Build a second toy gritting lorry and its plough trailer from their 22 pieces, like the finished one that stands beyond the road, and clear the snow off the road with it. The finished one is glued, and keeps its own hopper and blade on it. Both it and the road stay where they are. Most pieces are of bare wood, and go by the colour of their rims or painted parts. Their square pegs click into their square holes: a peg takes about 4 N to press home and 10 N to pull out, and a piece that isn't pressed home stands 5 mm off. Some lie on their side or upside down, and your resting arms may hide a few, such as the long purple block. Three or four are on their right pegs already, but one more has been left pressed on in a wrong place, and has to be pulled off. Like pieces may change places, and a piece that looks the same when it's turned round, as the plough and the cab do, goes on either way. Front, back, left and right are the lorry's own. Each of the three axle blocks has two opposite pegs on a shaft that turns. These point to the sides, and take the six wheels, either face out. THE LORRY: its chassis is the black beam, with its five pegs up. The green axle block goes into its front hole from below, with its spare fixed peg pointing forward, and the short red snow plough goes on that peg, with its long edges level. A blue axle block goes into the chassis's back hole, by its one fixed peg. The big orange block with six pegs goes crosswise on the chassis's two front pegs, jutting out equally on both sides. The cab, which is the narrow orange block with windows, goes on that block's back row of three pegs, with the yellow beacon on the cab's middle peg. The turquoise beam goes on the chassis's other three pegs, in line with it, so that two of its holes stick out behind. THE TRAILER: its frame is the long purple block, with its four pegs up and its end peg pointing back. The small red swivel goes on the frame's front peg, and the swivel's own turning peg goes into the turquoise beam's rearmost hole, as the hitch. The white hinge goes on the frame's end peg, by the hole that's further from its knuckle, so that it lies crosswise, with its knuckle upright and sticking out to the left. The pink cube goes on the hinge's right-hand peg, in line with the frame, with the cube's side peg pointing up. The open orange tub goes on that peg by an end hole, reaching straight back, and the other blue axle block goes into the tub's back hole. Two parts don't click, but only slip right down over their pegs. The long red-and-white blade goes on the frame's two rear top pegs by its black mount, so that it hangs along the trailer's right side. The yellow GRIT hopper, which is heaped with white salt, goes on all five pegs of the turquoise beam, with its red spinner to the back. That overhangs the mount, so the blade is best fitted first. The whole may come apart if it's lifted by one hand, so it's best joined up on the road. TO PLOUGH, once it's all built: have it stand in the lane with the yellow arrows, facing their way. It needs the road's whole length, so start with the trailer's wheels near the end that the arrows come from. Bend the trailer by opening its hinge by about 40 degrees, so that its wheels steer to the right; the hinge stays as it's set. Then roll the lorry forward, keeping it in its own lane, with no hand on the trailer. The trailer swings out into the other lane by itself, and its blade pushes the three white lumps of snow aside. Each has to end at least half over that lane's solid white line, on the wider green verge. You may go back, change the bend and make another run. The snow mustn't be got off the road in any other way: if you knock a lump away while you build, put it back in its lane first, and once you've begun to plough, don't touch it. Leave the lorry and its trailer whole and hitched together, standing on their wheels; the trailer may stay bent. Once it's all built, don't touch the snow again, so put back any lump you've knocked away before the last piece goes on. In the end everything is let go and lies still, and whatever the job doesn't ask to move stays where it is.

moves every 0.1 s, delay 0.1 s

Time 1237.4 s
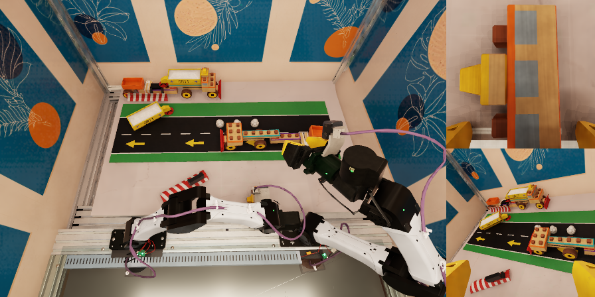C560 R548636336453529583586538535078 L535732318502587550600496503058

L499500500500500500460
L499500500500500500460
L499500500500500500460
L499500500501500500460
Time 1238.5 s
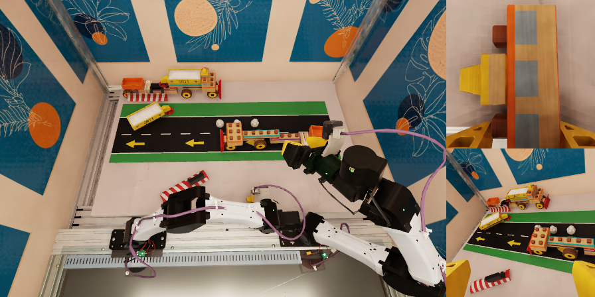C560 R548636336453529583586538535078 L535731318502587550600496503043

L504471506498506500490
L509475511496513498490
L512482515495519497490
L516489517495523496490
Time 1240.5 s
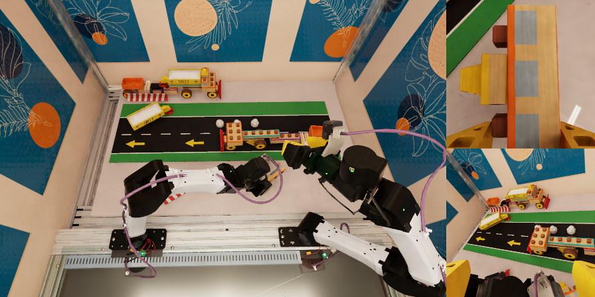C560 R548636336453529583586538535078 L541714342560572534552497414043

L517464513523523484490
L516463512524522485490
L515462511525522485490
L514460511526521484490
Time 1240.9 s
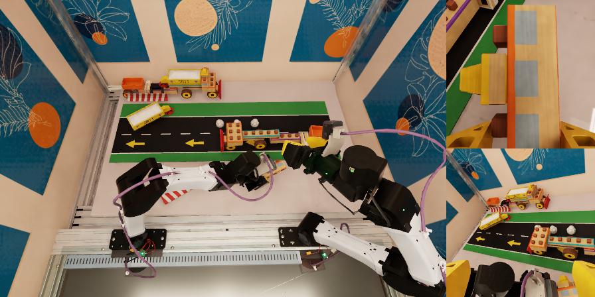C560 R548636336453529583586538535078 L540711347570563534535511407043

L512460511526521484490
R494505503497498494500 L510460510527520485490
R488511506495496487500 L509459509528520485490
R483517509492493481487 L507458507529519486490
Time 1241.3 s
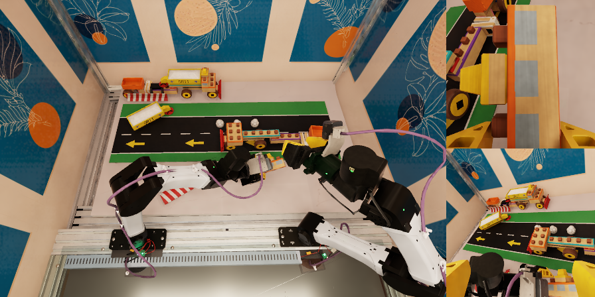C560 R548636337453530583586536535078 L538707351578553534521529407043

R480522509490490476487 L506458506530518486490
R481526507489488475493 L505458505530517486490
R484526504489487475500 L503458504531517486490
R487526503488486476500 L502458503531516487490
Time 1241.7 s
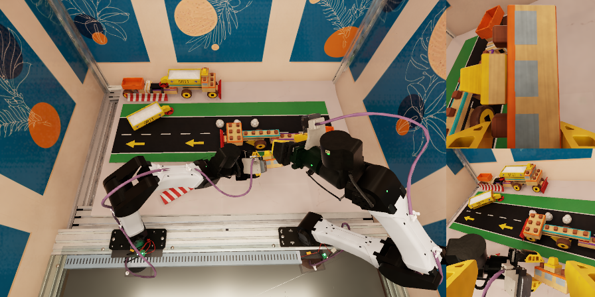C560 R541642341455548575589521540066 L535702353584542534510550414043

R488526502487486476500 L500457502532516487490
R489527501486485477500 L499457501532515487490
R489528499485484477500 L498458500533514487490
R491528498484484479500 L497459499533513488490
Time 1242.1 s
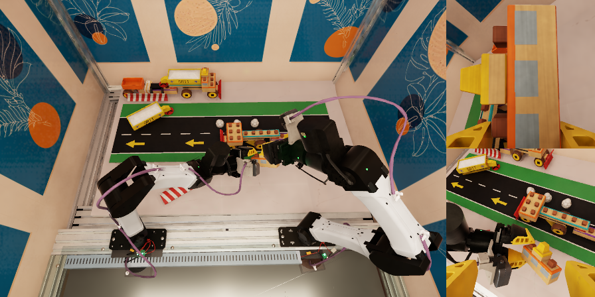C560 R536650343458566562587508549066 L531698355589531534504569428043

R493527497483483480500 L496459498533513489490
R494528496482483481500 L494459497534512489490
R496526494482483483500 L493460496533512489490
R499518492486487488500 L497465494526510490490
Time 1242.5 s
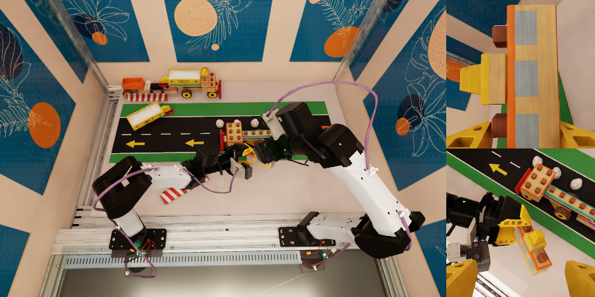C560 R531658346465582545580502560066 L527694356592520533500585448043

R500516491486488489500 L498466493525509490490
R500515491486489490500 L498467493523509490490
R500515493486489491500 L496469493522508491490
R501514493488491492500 L498471495519507491490
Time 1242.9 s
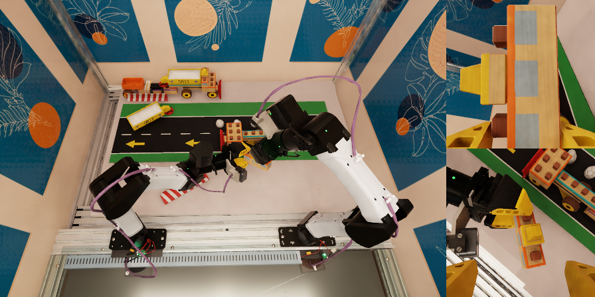C560 R530662346468589533574502567066 L524691356594513532500593463043

R502513493490493494500 L498472494518506492490
R502510493493495496500 L498473493518506492490
R502510495494497497500 L496475493518506492490
R502510496494497497500 L498476494515506492490
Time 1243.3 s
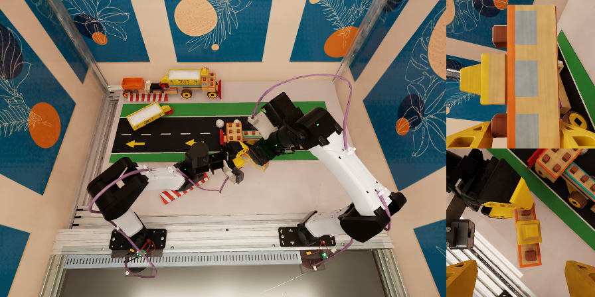C560 R529664345469591529572502570066 L523688355595508531500597475043

R502512496494498496500 L499477495514506492490
R501513496494498496500 L500477494513505492490
R502513497494498497500 L500479494511505493490
R502511497494498497500 L501480494508505493490
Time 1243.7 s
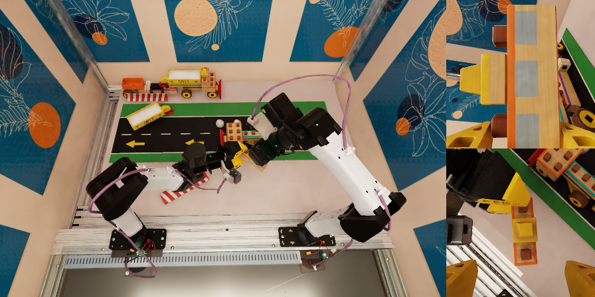C560 R530665345469591528571503570066 L522687355595505530500598482043

R501509497495498497500 L502480495507505493490
R501507498495498498500 L502481495506504493490
R501508498495498498500 L502482496506504493490
R501508498495498498500 L502482496506504493490
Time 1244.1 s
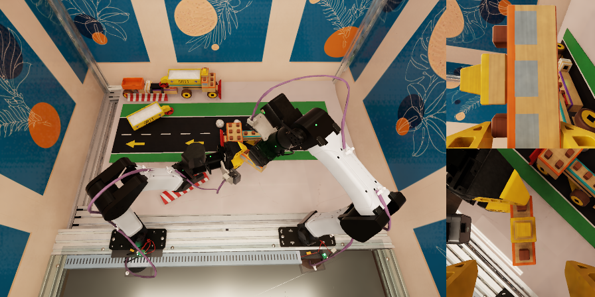C560 R530665345469591527571503570066 L521687355595505530500599483043

R501508498495499498500 L502482496506504493490
R501508498495499497500 L502482496505504494490
R501508498495499497500 L502483496505504494490
R501507498495499497500 L502484496505503494490
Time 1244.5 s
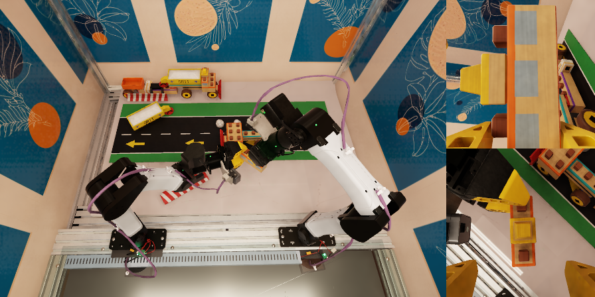C560 R529665345469591527571503571066 L522686355596504529501599484043

R501508498495499497500 L502484497505503494490
R501507498495499498500 L502485497505503494490
R502507498495499498500 L502486497504503495490
R501507498495499498500 L502487497504502495490
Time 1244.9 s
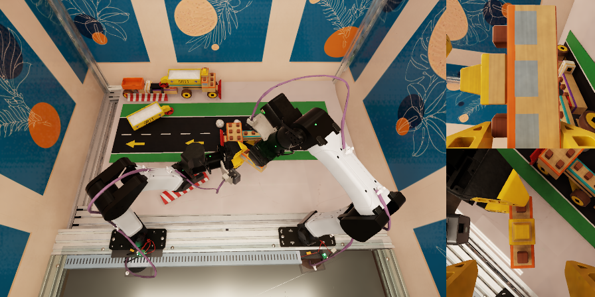C560 R529665345469591527571503571066 L522686354596503528502599485043

R501507498495499498500 L502487498504502495490
R501507498495499498500 L502487498504502495490
R501507498495499498500 L502487498504502495490
R501507498495499498500 L502487498504502495490
R502506498496499497500 L502487498504502495490
R502505497497499498500 L501489498503502496490
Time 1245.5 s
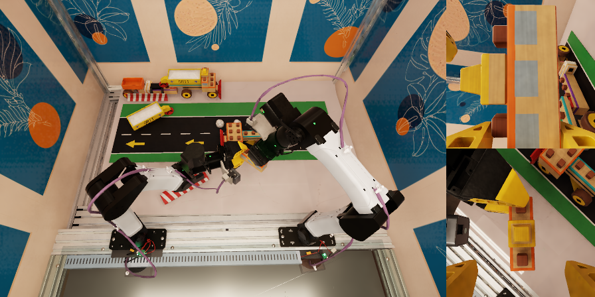C560 R529667345470592525571504571066 L522684354596501528503599486043

R503502496 L501492498502502497490
R503501496 L501495499
R503501496 L501497500
R503501496 L501498501
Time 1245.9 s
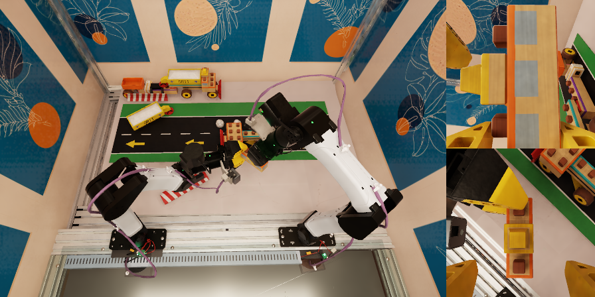C560 R529667345470592524571504571066 L522683354596499526505599488043

R504501496 L501498501
R504501496
R504501496
R501511496500500498500
R498520497501500499500
R497518498
R494510503505501502500
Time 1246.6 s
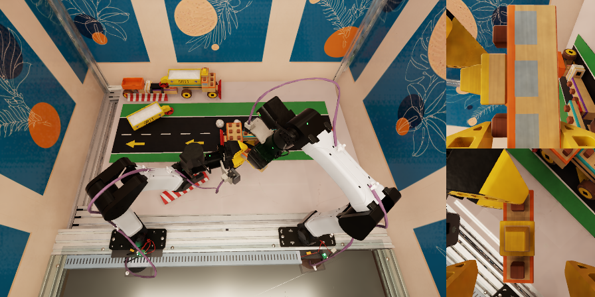C560 R530674344474595519570505571066 L522683354597498526505599488043

R492503507507501504500
R494503507506501503500
R495503506506502502500
R495502506506502502500
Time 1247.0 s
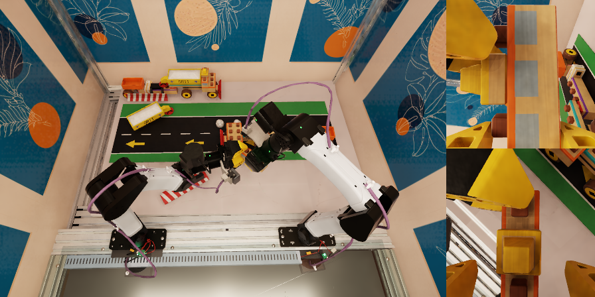C560 R528677345472594520570505572066 L522682354596498526505599488043

R495503505505502502500
R496501506505502502500
R496501506505502502500
R497502506505502502500
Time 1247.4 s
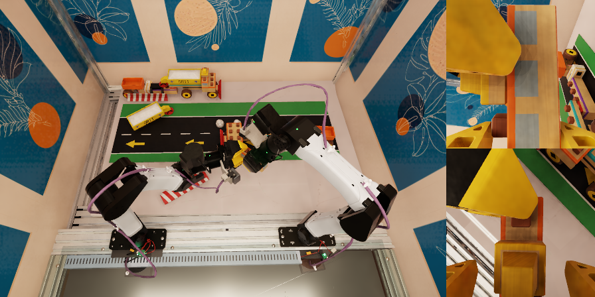C560 R527680346472594521569505572066 L522682354596498526506599488043

R498501505505502502500
R498498504505502501500
R499494503505502502500
R499493503505502502500
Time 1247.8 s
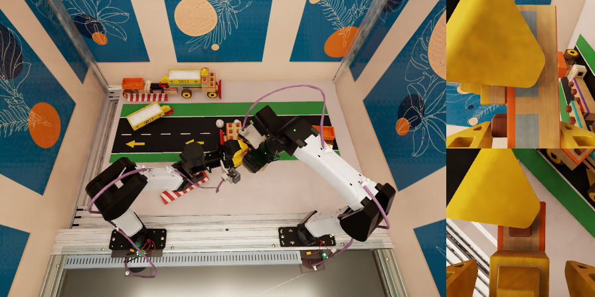C560 R526682346472594521569505572066 L522682354596498526506599488043

R500494502505502501500
R500494502504502501500
R500494502504502501500
R500494502504502501500
R500494502504502501500
